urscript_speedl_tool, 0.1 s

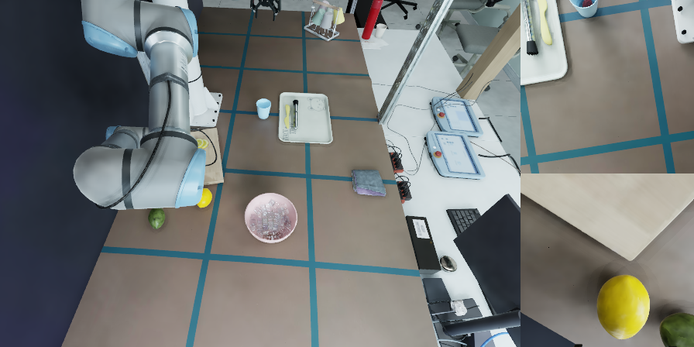R -425 922 579, -39 83 -41, 72 -1 -70, 77. L 32 659 1401, 0 100 0, -96 0 27, 87. Camera 1013, 1 82 57, 100 -1 0

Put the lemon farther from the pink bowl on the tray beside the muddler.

speedl(in_tool([0.017, 0.003, 0.020, 0.01, 0.00, 0.03]), a=5) # right
rq_move(30) # right
speedl(in_tool([0.000, 0.000, 0.000, 0.00, 0.00, 0.00]), a=5) # left
rq_move(1) # left
